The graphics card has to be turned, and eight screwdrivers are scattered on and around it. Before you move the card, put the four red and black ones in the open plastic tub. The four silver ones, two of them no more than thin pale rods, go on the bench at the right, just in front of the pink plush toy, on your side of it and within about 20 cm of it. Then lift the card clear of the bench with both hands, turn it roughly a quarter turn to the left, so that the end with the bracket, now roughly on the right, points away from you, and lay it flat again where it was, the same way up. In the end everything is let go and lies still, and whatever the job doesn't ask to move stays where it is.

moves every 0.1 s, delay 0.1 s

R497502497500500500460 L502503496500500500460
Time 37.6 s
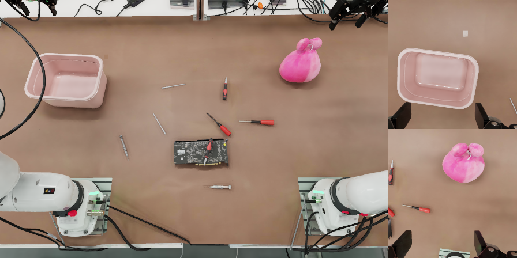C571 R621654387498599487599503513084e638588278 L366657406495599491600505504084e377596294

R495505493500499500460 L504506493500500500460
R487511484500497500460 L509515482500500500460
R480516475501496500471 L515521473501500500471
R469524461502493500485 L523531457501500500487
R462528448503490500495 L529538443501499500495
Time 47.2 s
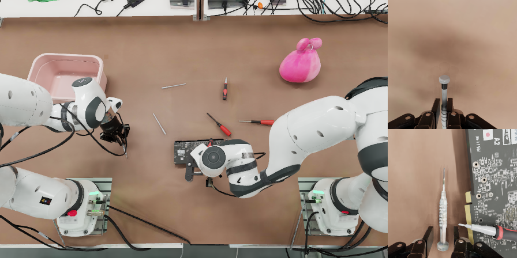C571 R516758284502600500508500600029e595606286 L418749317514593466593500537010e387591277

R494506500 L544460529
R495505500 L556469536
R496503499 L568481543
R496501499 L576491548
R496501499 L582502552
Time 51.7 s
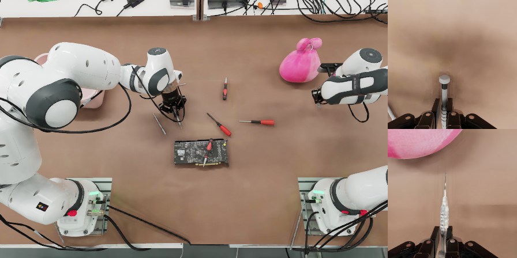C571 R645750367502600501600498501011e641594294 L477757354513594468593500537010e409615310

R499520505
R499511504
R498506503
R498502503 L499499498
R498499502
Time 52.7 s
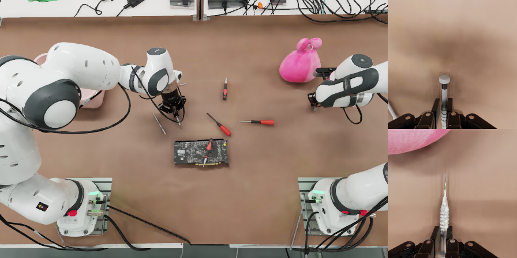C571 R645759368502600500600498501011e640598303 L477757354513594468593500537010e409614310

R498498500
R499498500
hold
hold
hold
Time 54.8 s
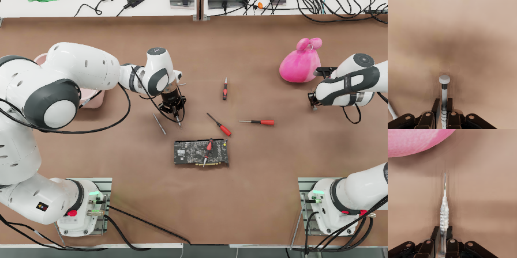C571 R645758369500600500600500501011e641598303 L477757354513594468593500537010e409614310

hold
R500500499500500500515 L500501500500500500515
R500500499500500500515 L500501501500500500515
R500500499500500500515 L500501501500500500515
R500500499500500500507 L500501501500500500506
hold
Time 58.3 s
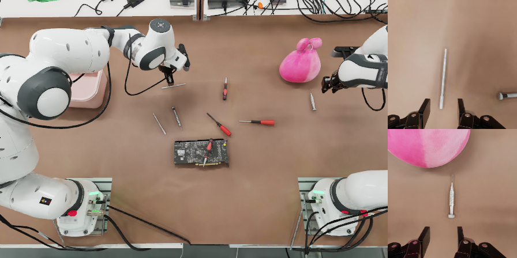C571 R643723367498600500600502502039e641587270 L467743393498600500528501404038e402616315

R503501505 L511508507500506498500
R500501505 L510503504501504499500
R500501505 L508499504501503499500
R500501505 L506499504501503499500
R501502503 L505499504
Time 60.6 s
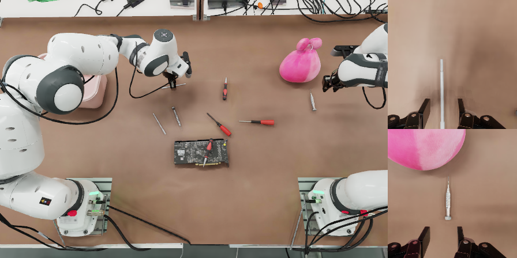C571 R645723369500600499600500501039e642587272 L471758395500600499519499402038e405625322

L500508503501497501500
L500506502501497501500
L499505501501497501500
L499504501501497501500
L499504501501497501500
L499504501501497501500
L499504501500497501500
L499504501500497501461
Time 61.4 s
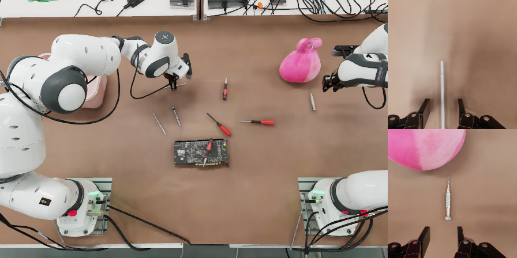C571 R645723369500600499600500501039e642587272 L471760395500600500519500402038e405627323

L499504500500497501461
L499504500500498500462
L497503498500498500478
L500500500500500500500
L500500500500500500504
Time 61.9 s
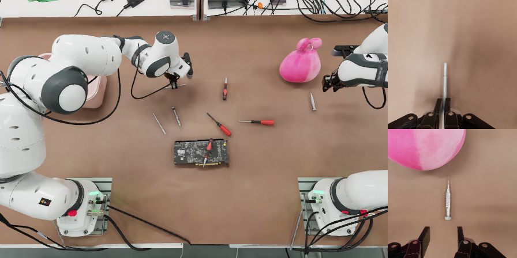C571 R645723369500600500600500501039e642587272 L472760395500600500520500402004e406627322

hold
hold
hold
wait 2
L500496499500500500491
L500491499500500500491
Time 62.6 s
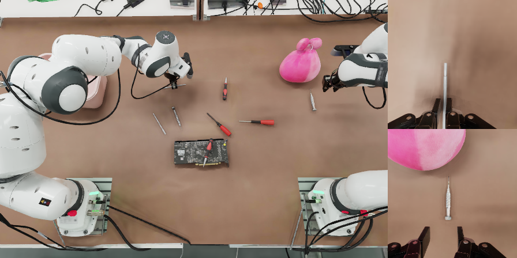C571 R645723369500600500600500501039e641587272 L472760395500600500520500402008e406627322

L500479499500500500492
L501467499
L506458496
L510452491
L521456484
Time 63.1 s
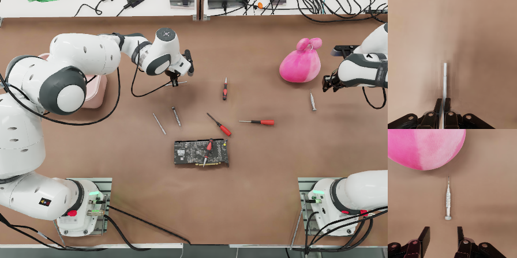C571 R645723369500600500600500501039e641587272 L474755397500600502519502402004e406626321

L531462479
L544474474497498500496
L553484471496498500496
L553495473496498500496
L551504477496498500496
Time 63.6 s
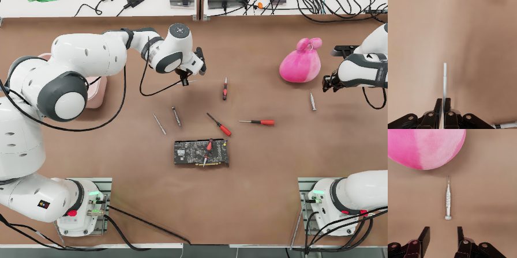C571 R645723368500600500600500501039e642587272 L488745391500600503519503402004e410624317

L539516484496498500496
L528524490496498500496
L514527496497498500496
L505526501
L501519503
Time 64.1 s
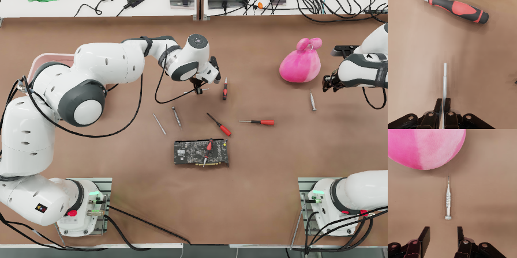C571 R645723368500600500600500501039e642587272 L501753384499600500520500402004e418631318

L501513504
L502507503
L502503503
L502499503
L502496503
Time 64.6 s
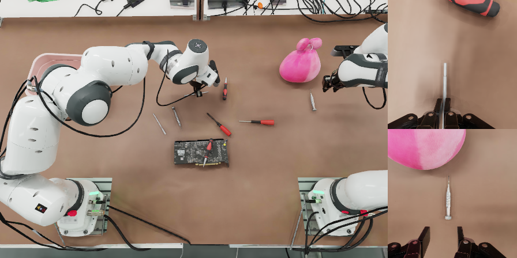C571 R645723368500600500600500501039e642587272 L501760385499600499521499402004e420636320

L501496502
L501496502
L501496502
L501496501
L500497501
L500498500
L499498499
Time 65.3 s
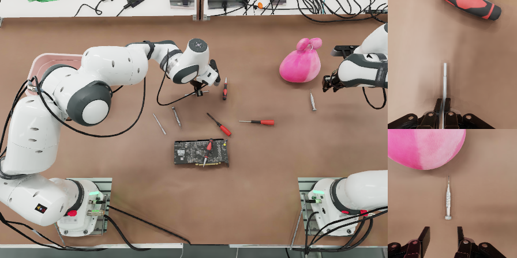C571 R645723368500600500600500501039e642587272 L501759386500600500521500402004e420636320

L499498499
L499499499
L499499499
L499499499
L499499499
L499499499
L499499499
L499499499
L499499499
L499499499
L499499499
L499499499
L499499499
L499499499
L499499499
L499499498
L499500498
L499500498500500500515
L499500499500500500515
L499500499500500500515
L499500499500500500505
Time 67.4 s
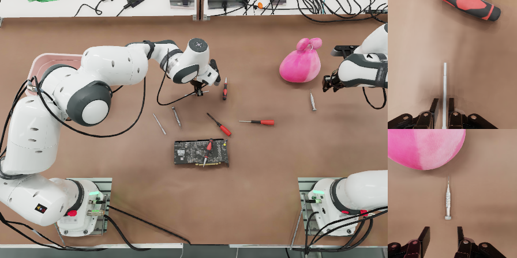C571 R645723368500600500600500501039e642587272 L501759385500600500521500402017e420636320

hold
hold
hold
hold
hold
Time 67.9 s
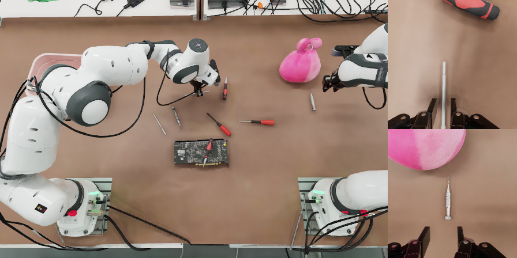C571 R645723369500600500600500501039e642587272 L501759385499600500521500402019e420635320

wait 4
L500496501
L500492501
L500481501
L500471500
L504466498499496500529
L510464496499492499529
L522470495499480497528
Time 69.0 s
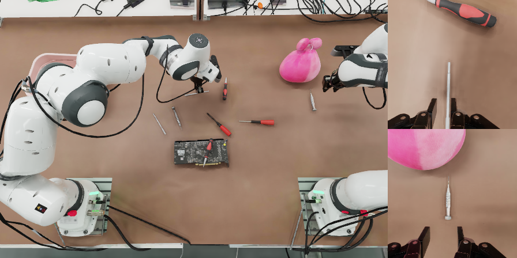C571 R645723368500600500600500501039e642587272 L502751387499600502523502403026e419632318

L532476495499470495516
L540485495499460493500
L545492497500454493500
L547497500502451493500
L549501503504450493500
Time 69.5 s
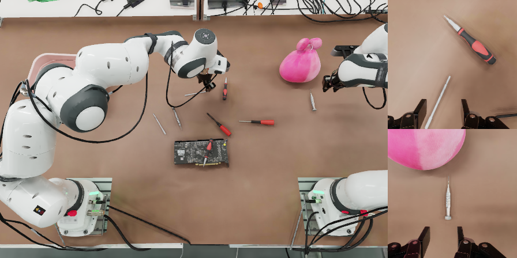C571 R645723368500600500600500501039e642587272 L511742385502600506563503422048e422629314

L553505504505450493500
L556509505505450493500
L556513506504458494500
L555516506503466495500
L544519505501479496500
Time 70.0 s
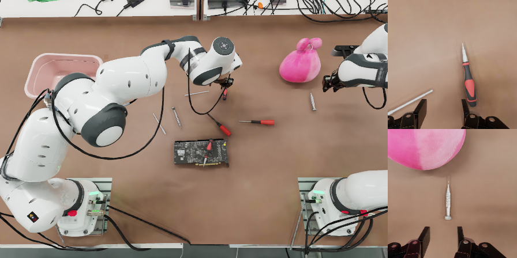C571 R645723368500600500600500501039e642587272 L526741385501599516597503475048e433635308

L534520505500489497500
L522517505498495498500
L514512504498498498500
L511507503498499498500
L510504500497499498500
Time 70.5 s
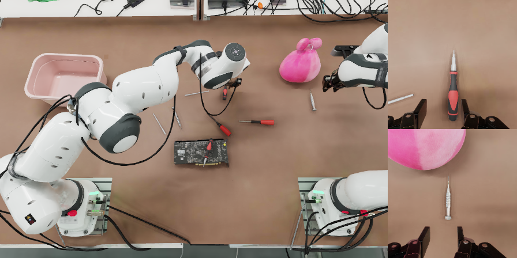C571 R645723368500600500600500501039e642587272 L534745386500598519599502488048e439645307

L509504499497499499500
L509505498497500499500
L509505500
L509502501
L506499501
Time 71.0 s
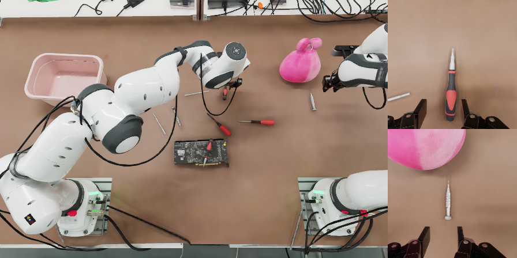C571 R645723368500600500600500501039e642587272 L535747386501599517600501490048e440648307

L503496502
L500496501
L498497501
L498499500
L498500499
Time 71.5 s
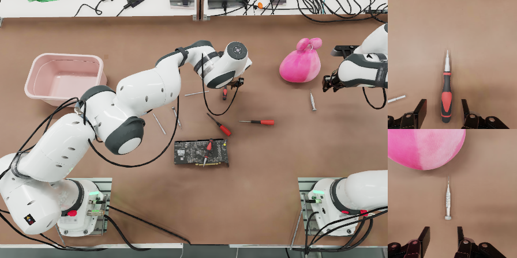C571 R645723368500600500600500501039e642587272 L536746387502599517599500488048e441650307

L498500499
L498500499
L498500499
L498500499
L498500499
L498500499
L498500499
L498500499
L498499499
L499499499
L499498499
L500498499
hold
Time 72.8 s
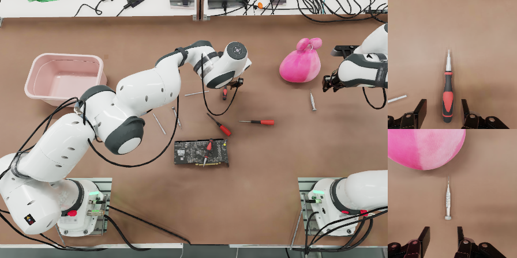C571 R645723368500600500600500501039e642587272 L536747386501599517599501488048e440650307

hold
hold
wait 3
L502503499
L503507497
L504516495
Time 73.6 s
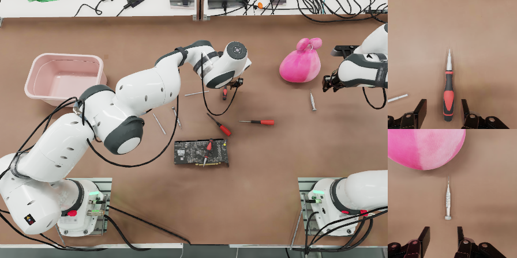C571 R645723368500600500600500501039e642587272 L536746386501599517599501488048e440649307

L505524493500501499500
L506530495
L506534497
L506531500
L507527501
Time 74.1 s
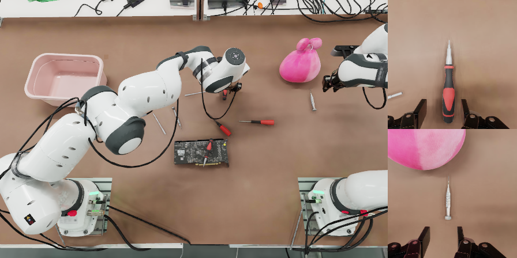C571 R645723368500600500600500501039e642587272 L535753384501599515599501487048e441651307

L507520502
L508515504
L508509504502500499460
L508506505502500499460
L509504505503500499460
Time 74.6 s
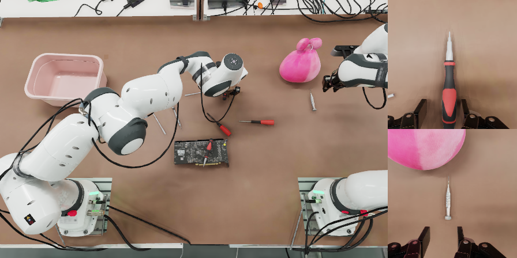C571 R645723368500600500600500501039e642587272 L535760383501599515599501487039e441654308

L508504505502500499468
L507505505502500499480
L507505505502500499481
L507505505502500500481
L506505504
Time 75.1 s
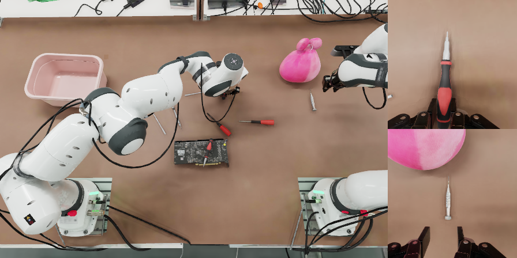C571 R645723368500600500600500501039e642587272 L536760383502599515599500487019e441654308

L504505503
L502505502
L500505502
R495500500500499500500 L499505501
R490501501500498500500 L498505501
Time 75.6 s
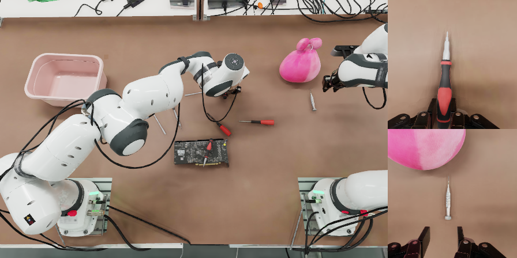C571 R645723368500600500600500501039e641587272 L537760384503599516599499487019e442656308

R478502503500496500500 L498505501
R468503504500494501500 L498505501
R458504505500492501500 L498500501
R453505507500491501500 L498495501
R452505508500490500500 L498481501
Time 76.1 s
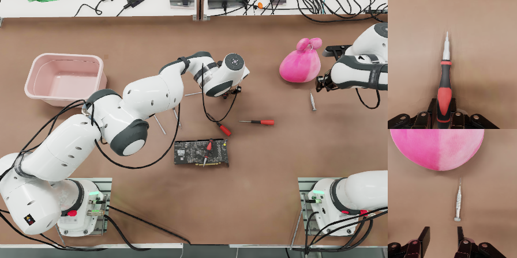C571 R636723369500600500600500508039e640588272 L537760384503599516599499487019e442656308

R452505509500489500500 L497467501
R452505511499488500500 L490445501501502501490
R453505512499488500500 L483427501501504502490
R453505513499486500500 L462419500500508503490
R453505513499485500500 L442419499499511504490
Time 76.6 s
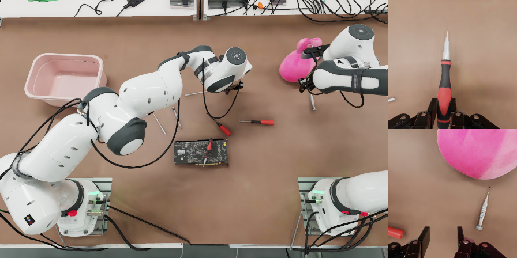C571 R619725370500600501597499524039e637588275 L538748386504598518599498485019e440650307

R453505514499483500500 L417433498499514504490
R453505514499482500500 L400446495498516504490
R453505514499481500500 L390463491498519504490
R453506513499481500500 L387474486499521503490
R454506513499480499500 L388481484500523503490
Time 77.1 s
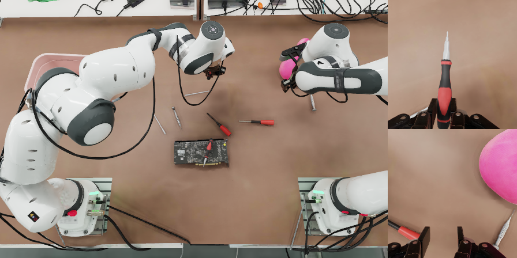C571 R601726372499600501590500543039e634590281 L512728393503598518595503468019e425624306

R454506513499480499500 L390483482500525502490
R454505513499479499500 L393483482500526502490
R455505513499479498500 L395481482501526501490
R456505513499478498500 L397480483501527501490
R456505512499478497500 L399480484502527501490
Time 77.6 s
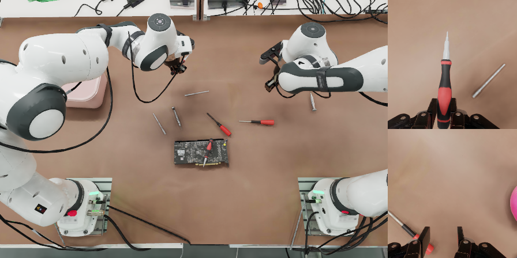C571 R583728374497600501577501564039e629592288 L473724395505598517580506440019e405606301

R457505512499478497500 L400481484502527501490
R457505512499478496500 L402481485503527501490
R457506512499477496500 L403482486503527501490
R457506512499477496500 L404482487504527500490
R457506513499478496500 L405482488504527500490
